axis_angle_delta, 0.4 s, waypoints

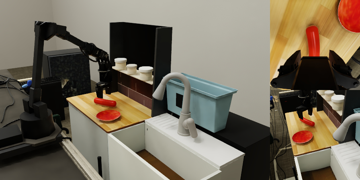R 304 97 57, -1 -1 -100, -88 -47 2, 56. Camera -154 -830 427, 52 79 -33, 83 -56 -1

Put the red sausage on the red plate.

position: 0.1 0.1 -2.7; rotation: 0.28 -0.13 0.95 1.9
